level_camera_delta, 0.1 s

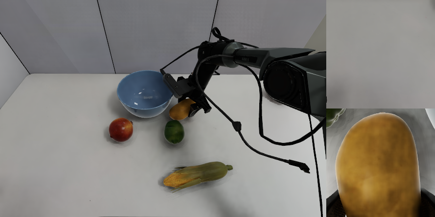R 85 487 419, -22 97 -5, -51 -7 86, 58. L -351 295 91, -10 64 76, 99 1 12, 100. Camera 521, 0 76 65, 100 0 0

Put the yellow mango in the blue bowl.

R516442498503505500485
